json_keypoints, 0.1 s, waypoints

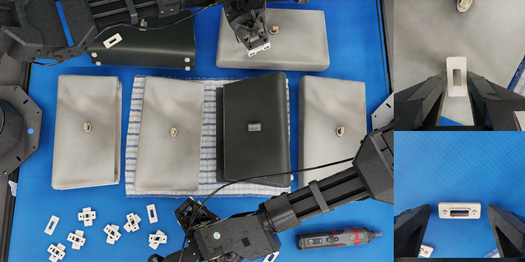R -210 -9 12, 1 -2 -100, 71 70 0, 52. L 217 -89 78, 9 -21 -97, -93 -36 -1, 17. Camera -159 12 778, 21 1 -98, 1 -100 -1
{"right": {"points": [-211.6, -7.3, 132.2, -235.7, -34.7, 12.3, -184.0, 16.0, 12.2]}, "left": {"points": [205.9, -63.7, 194.7, 199.5, -95.9, 77.8, 233.8, -82.9, 78.1]}}

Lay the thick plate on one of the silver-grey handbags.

{"right": {"points": [-210.9, -6.5, 132.1, -235.8, -33.7, 12.2, -182.9, 17.0, 12.1]}, "left": {"points": [205.6, -63.6, 187.0, 205.9, -92.1, 69.9, 225.6, -84.7, 70.1]}}
